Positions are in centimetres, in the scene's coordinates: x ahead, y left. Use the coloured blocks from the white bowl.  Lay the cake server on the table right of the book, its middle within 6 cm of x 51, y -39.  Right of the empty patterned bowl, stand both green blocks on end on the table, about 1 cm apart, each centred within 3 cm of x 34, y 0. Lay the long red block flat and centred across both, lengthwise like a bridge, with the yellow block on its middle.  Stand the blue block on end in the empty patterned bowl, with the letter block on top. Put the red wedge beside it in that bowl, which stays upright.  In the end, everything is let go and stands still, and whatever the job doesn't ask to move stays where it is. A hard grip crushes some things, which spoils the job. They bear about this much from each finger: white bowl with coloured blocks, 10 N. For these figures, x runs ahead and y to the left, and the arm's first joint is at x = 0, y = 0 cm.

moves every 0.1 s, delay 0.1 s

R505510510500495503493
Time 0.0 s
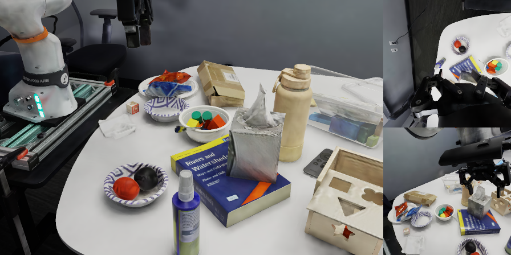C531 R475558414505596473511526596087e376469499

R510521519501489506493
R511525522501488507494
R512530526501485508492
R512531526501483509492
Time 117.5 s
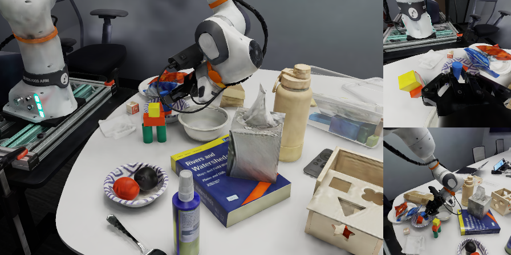C531 R477626501430557544553499585029e452495499

R502502512503506505490
R502501512503505504490
R502498511503504504490
R502496510503504503490
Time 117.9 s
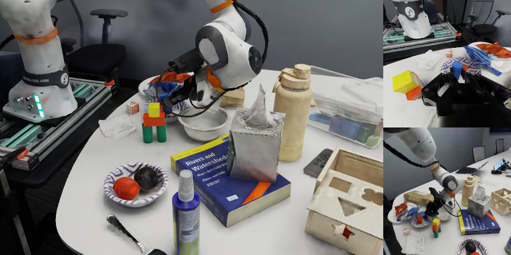C531 R476629502430556545555501584029e454497499

R503494510503504503490
R503493510503504503490
R502493509503503502490
R502495507502502502490
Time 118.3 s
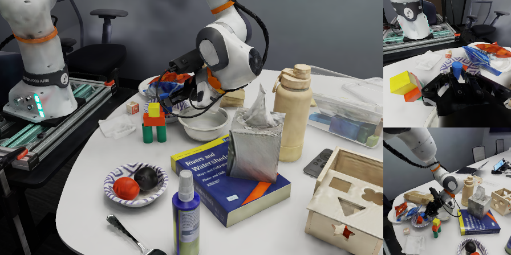C531 R477628503430554547556501583029e454498499

R501497505
R500499503
hold
hold
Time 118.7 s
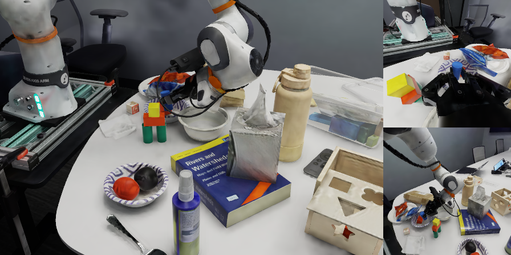C531 R477627504430553549557500582029e455498499

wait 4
R499506499
R499511499
R498513499
R499515499
R500515498500499499490
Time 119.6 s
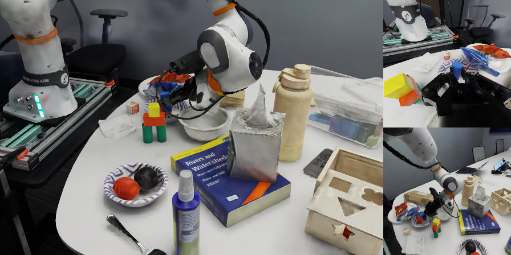C531 R476629505430552549558501582029e456499498

R501515498
R502514498500498497490
R502514498500498497490
R502515498500499497490
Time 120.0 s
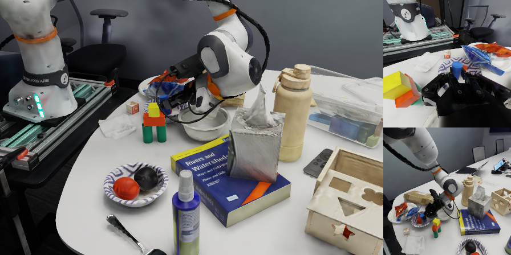C531 R476631505429551549557502582029e457501498

R502513498500499496490
R502511497501499496490
R502508497501499496490
R503507497501499496490
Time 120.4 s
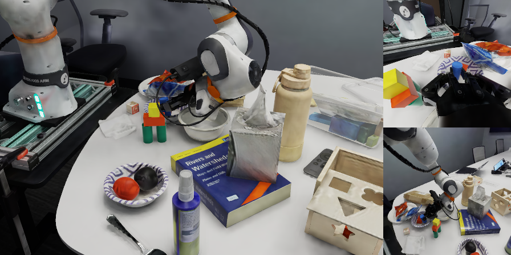C531 R476633505429551548557502582029e458502499

R503506498500499496490
R502506498500499497490
R501505499
R500504499
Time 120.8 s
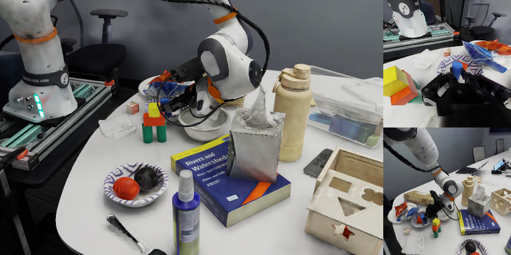C531 R476634504429552548557501582029e458503498

R499503499
hold
hold
hold
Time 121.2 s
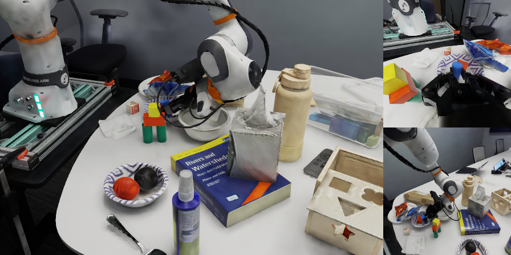C531 R477635504430552548557500582029e458503498

R499499500500500500518
R499499500500500500518
R499499500500500500518
R499499500500500500511
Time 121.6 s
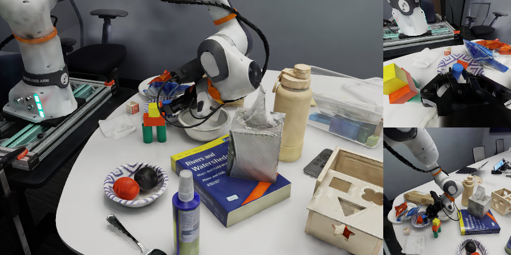C531 R477635504430552548557500582040e458503498

hold
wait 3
R499483500
R499468500
R494453499500497498500
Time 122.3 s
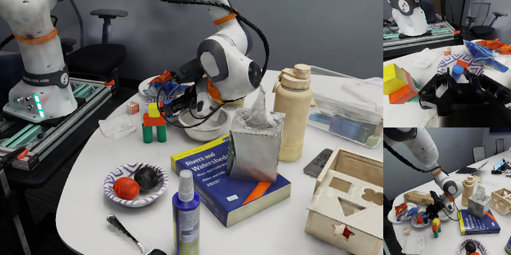C531 R477635504430553548557500582047e457502498

R488441498500495497500
R473437495500488494506
R461437493500482491506
R452440494500478489510
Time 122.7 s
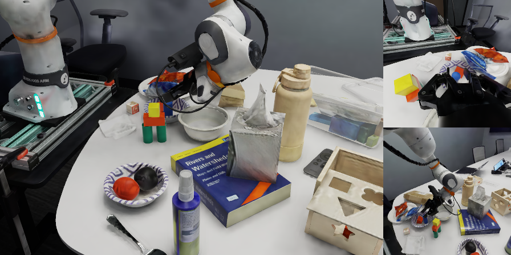C531 R475622503430555545552496586051e450493498

R449444495500476487505
R454458498500476485507
R460470500500476484500
R467483503500476484500
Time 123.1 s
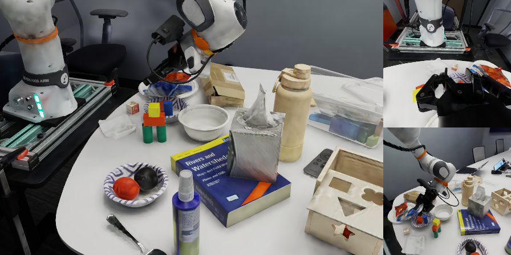C531 R463608502428563529530491595060e432479498

R473493506501476484500
R479501508501475484500
R483506509500475484500
R487509510500475484500
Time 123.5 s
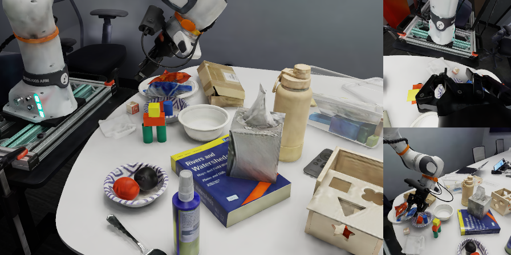C531 R456607505433573515506486599061e417472498

R489511511500475485500
R491512512501475485500
R493513512501475485500
R494514512501475484500
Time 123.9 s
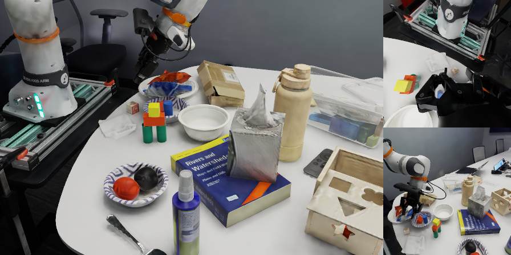C531 R453611509442582500480486597061e409469498

R494514512501475484500
R494513512501475484500
R494512513501475484500
R495511513501476485500
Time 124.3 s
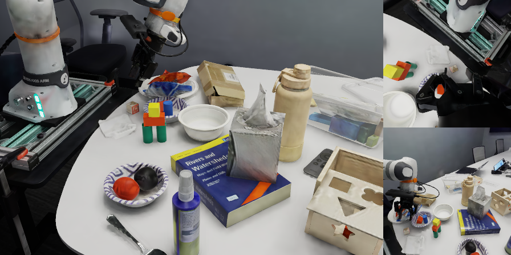C531 R451618513456589489456489589061e404468499

R496509511501478487500
R497507509501481489500
R500502506501487492500
R501501505501489493500
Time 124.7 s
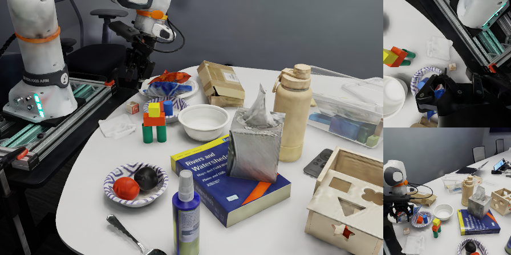C531 R449622517470594483439495579061e400468499

R502501505501490494500
R502502506501489494500
R501502507500488493500
R501502507500488493500
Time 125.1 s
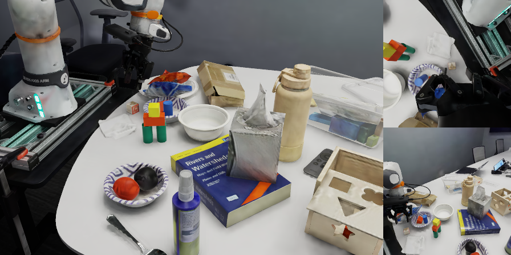C531 R448624518476595482432497573061e398468499

R501500506500491494500
R502498504500494496500
R503496502500497497500
R504496502500498497500
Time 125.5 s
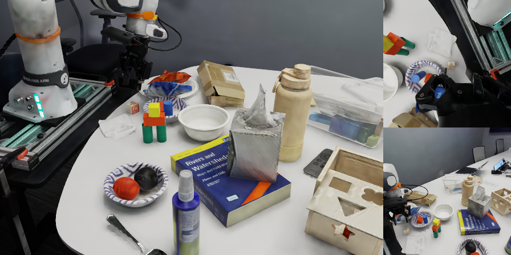C531 R448625520481596480426499568061e398468500

R505496502500498497500
R504496502500498498500
R503496501
R502497501
